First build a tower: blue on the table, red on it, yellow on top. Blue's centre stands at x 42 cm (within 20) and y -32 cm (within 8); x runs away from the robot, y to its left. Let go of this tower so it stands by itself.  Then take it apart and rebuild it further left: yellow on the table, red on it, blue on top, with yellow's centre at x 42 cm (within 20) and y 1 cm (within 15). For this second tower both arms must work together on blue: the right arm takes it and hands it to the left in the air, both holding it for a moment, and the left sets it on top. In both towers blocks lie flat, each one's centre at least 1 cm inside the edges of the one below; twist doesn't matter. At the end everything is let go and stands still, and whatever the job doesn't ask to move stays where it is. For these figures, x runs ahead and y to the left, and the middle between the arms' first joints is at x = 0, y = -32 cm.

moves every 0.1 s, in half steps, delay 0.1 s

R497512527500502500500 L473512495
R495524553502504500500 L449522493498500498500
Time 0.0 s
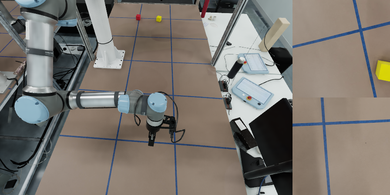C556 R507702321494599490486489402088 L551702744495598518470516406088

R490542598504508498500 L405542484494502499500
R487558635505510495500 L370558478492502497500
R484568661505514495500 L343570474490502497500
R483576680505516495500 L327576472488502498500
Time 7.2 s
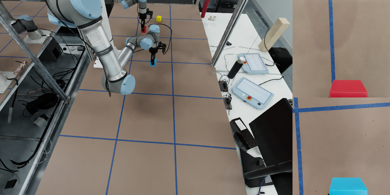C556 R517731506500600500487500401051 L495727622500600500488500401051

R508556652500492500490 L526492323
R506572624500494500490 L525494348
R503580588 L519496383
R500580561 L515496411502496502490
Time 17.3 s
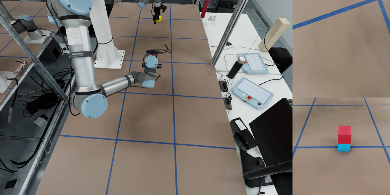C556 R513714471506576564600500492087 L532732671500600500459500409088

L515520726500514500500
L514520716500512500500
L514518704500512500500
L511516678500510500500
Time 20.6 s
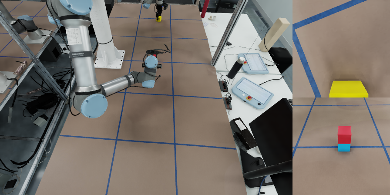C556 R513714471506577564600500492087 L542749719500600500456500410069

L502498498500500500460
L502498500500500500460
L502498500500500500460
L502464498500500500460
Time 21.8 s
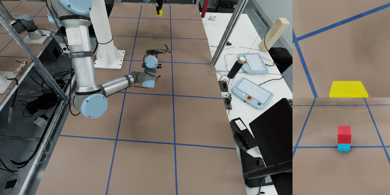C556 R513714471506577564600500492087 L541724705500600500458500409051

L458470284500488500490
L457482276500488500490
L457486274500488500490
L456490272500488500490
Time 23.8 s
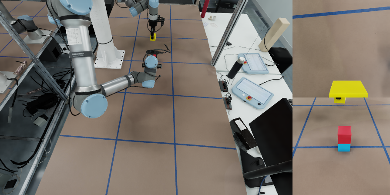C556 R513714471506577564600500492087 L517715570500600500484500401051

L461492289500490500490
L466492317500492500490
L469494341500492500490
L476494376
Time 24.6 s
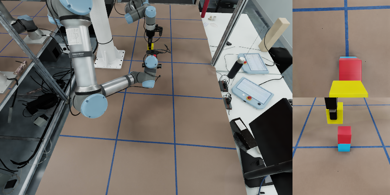C556 R513714471506577564600500492087 L510714533500600500490500401051

L499500490
L499500494
hold
hold
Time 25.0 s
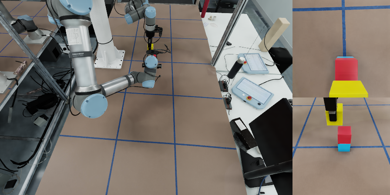C556 R513714471506577564600500492087 L510714531500600500490500401051

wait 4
L518508500
L536516497
L546528496
L554536495
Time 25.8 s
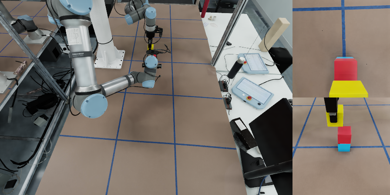C556 R513714471506577564600500492087 L511715531499600500490500400051

L546540496
L536542497
L526536499
L516532500
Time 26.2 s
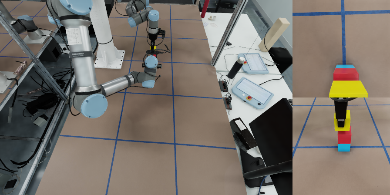C556 R513714471506577564600500492087 L516720530499600500490500400051

L510520501
L508512501
L504508503500500500522
L504506503500500500522
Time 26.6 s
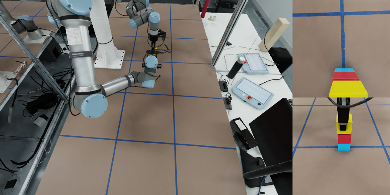C556 R513714471506577564600500492087 L517722530500600500490500401051

L504504503500500500522
L502504504500500500522
L502502504500500500519
L502502504
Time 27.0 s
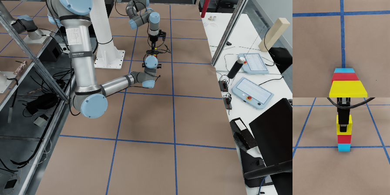C556 R513714471506577564600500492087 L517723530500600500490500401070

L502500504
hold
hold
hold
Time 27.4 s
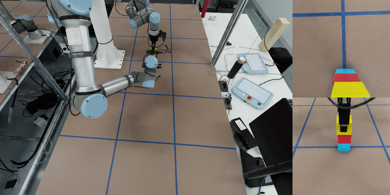C556 R513714471506577564600500492087 L518723531500600500490500401072

hold
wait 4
L496474499500500500516
L492448499500500500516
L480432501500500500516
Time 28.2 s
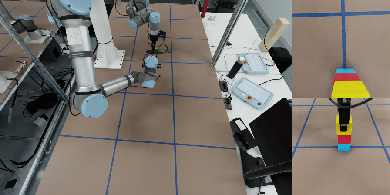C556 R513714471506577564600500492087 L517722531500600500490500401072

L470422500500500500516
L466434500500500500505
L466450500
L472468500
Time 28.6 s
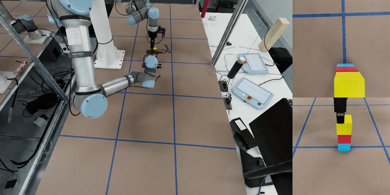C556 R513714471506577564600500492087 L515714531500600500490500400088

L480482499
L488492498
L492496497
L494498497
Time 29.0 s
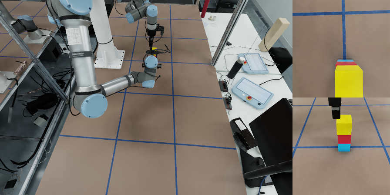C556 R513714471506577564600500492087 L512711531500600500490500400088

L496500499
hold
hold
hold
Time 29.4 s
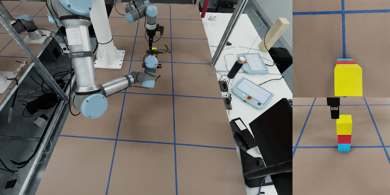C556 R513714471506577564600500492087 L512711531500600500490500401088

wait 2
L516518496
L529534492
L535548493
L539556493
L532554496
L526550497
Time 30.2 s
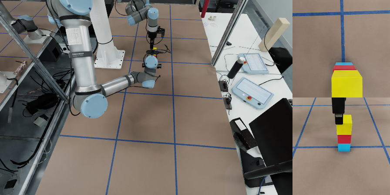C556 R513714471506577564600500492087 L515716530499600500490500401088

L518544500
L512540502
L508528503500498498460
L505520505502498498460
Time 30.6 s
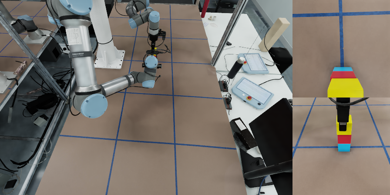C556 R513714471506577564600500492087 L517721529500600500490500401088

L503512506502498500460
L501506504
L501504504500500500460
L501502504500500500460
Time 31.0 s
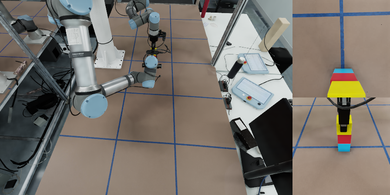C556 R513714471506577564600500492087 L517723529500600500490500400056

L501502504500500500460
L501502504500500500460
L501502504500500500460
hold
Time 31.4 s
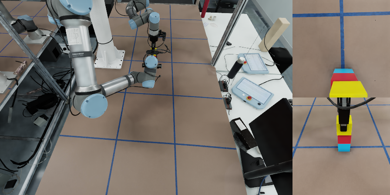C556 R513714471506577564600500492087 L517723529500600500490500400051

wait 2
L501474520
L501448536
L500448591500496500490
L503456637500494500490
L503486677500488500490
L502512703500484500490
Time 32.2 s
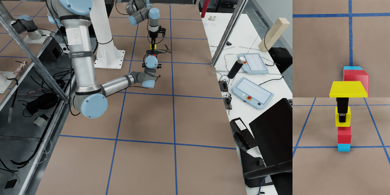C556 R513714471506577564600500492087 L517718538500600500492500400051

L500530716500480500490
L500540722500478500490
L498548722500478500490
L500554720500478500490
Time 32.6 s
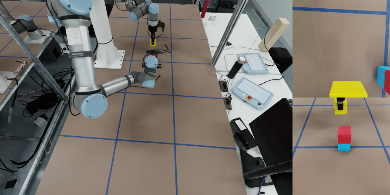C556 R513714471506577564600500492087 L517721563500600500499500400051

L500566702500480500490
L499578684500482498490
L499590647500484498490
L499598619500486498490
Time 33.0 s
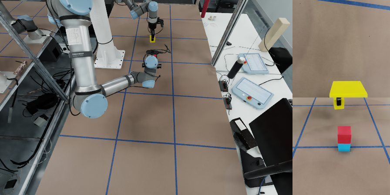C556 R513714471506577564600500492087 L517729588500600500507500400051

L501596583500490500490
L501594556
L500580534
L501564520
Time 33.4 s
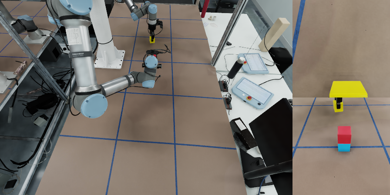C556 R513714471506577564600500492087 L517741599500600500512500401051

L499542510
L499526504
L500514502500500500522
L500508500500500500522
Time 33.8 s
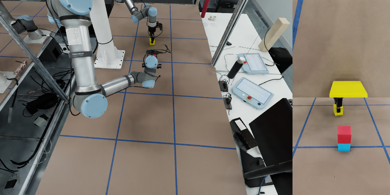C556 R513714471506577564600500492087 L517747601500600500513500401051

L500504500500500500522
L500502500500502498522
L500500500500502498519
hold
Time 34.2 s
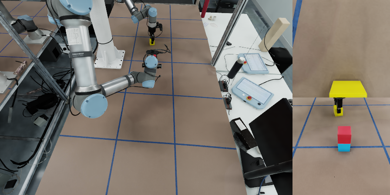C556 R513714471506577564600500492087 L517747601500600500513500401070

hold
hold
hold
hold
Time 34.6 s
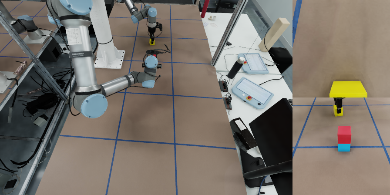C556 R513714471506577564600500492087 L517747601500600500512500401072

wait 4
L500468498500498502516
L499434494500498502516
L499392464500502500516
L500358434500506500516
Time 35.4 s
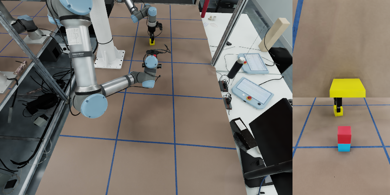C556 R513714471506577564600500492087 L516744601500600501512501401078

L495366384498512500505
L492384346498516500500
L488418314500518500500
L487448292500520500500
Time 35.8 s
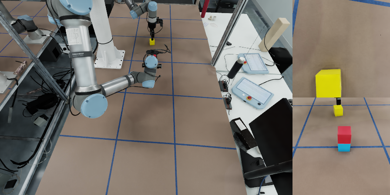C556 R513714471506577564600500492087 L516729589500600500508500400088

L484470278500522500500
L483484272500522500500
L484490280500520500500
L483492288500520500500
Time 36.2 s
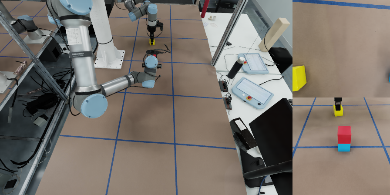C556 R513714471506577564600500492087 L514725564500600500500500400088

L486494314500516500500
L487496338500514500500
L490496374500510500500
L492498404500508500500
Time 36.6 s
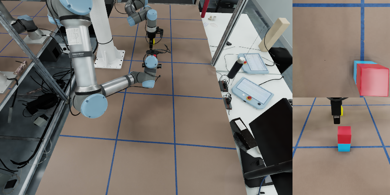C556 R513714471506577564600500492087 L513724541500600500492500400088

L494498438
L497498462
L499498480
L500500488
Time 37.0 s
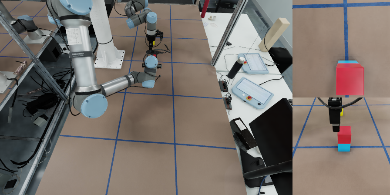C556 R513714471506577564600500492087 L512724532499600500490500401088

L499500494
L499500496
hold
hold
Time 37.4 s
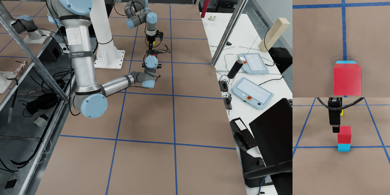C556 R513714471506577564600500492087 L512724531499600500490500401088

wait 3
L516516498
L530534498
L536548497
L540556499
L534554500
L528550500
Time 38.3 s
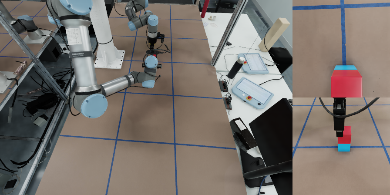C556 R513714471506577564600500492087 L515729531499600500489500401088

L520542499
L514538500
L510526501500500498460
L506516501500500498460
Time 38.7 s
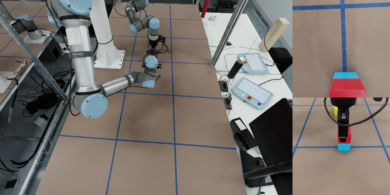C556 R513714471506577564600500492087 L517735530499600500489500401088

L504506501500498498460
hold
L501500504500498500460
L501500504500500500460
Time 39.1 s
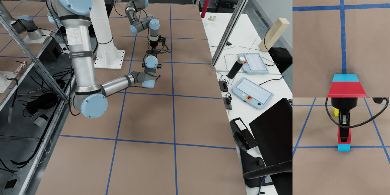C556 R513714471506577564600500492087 L518736530500600500490500401056

L501500504500500500460
L501500504500500500460
L501500504500500500460
hold
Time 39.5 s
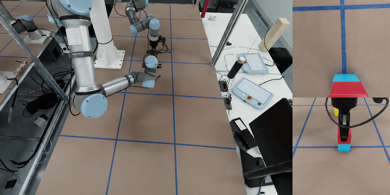C556 R513714471506577564600500492087 L518736530500600500490500401051

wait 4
L502474512
L501446526
R501514526 L502434560500480500490
R505528554 L502430591500462500490
R508552596 L500444609500436500490
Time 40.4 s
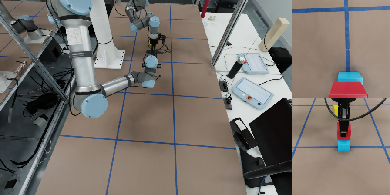C556 R513714472506576564600500492087 L518731534500600500492500400051

R511572632 L499460619500416500490
R512586658 L499476619500404500490
R512594674500502500500 L499488617500396500490
R512594674 L499494615500392500490
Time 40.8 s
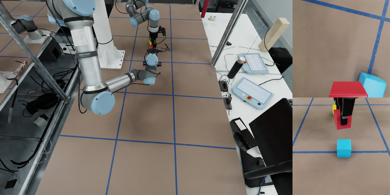C556 R515722485506576564600500491087 L518726547500600500522500403051

R512590668 L500498611500390500490
R509580646 L500500609500390500490
R506568628 L500502607500390500490
R505554598 L500502607500390500490
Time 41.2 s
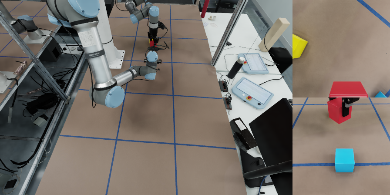C556 R517732505506577564600500491087 L518725561500600500563500422051

R502540576 L500502609500390500490
R500526550 L500502611500390500490
R500516530 L500502613500390500490
R498508516 L500502611500396500490
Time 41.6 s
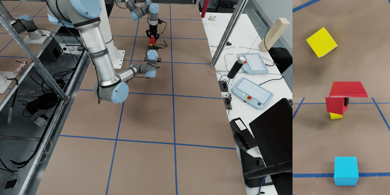C556 R517738514506577564600500491087 L518726574500600500591500458051

R499504508 L500502609500400500490
R499502504 L500500591500418500490
L499500573500436500490
L500500548500458498490
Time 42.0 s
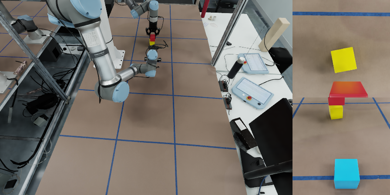C556 R517739516506577564600500491087 L518726587500600501600500498051

L500500528500476498490
L502498514498486498490
L503498506498494500490
hold
